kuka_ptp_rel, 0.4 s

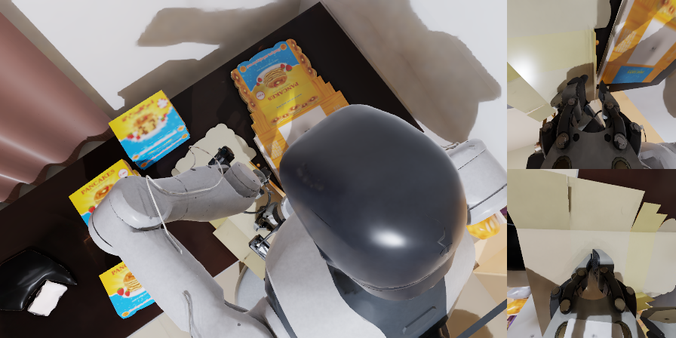R joints -83 -68 27 -101 -106 -35 43, 170 74 13, 12 50 -85, 94 22 26, 0. L joints -12 -82 53 -106 -96 15 13, 261 8 83, 2 -32 -95, 17 -93 32, 18. Camera 110 139 1423, 14 -10 -99, -57 -82 0

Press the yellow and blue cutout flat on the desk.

L: PTP_REL {A1 -0.88, A2 0.50, A3 -0.10, A4 -1.01, A5 -0.18, A6 0.20, A7 0.03}
L: GRIP(18.2)
